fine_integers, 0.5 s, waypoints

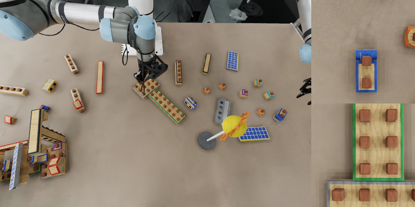R 362 17 71, 0 0 -100, 64 -77 0, 53. L 536 756 132, 0 0 -100, -74 -68 0, 50. Camera 800 5 697, -43 7 -90, 6 100 5
36166,1748,7102,-29554,-10629,-32,5262,53635,75642,13203,-28732,12651,37,4958

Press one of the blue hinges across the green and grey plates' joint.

36244,1712,7163,-29562,-10608,-33,5215,56889,72043,5703,-28732,12646,43,4947
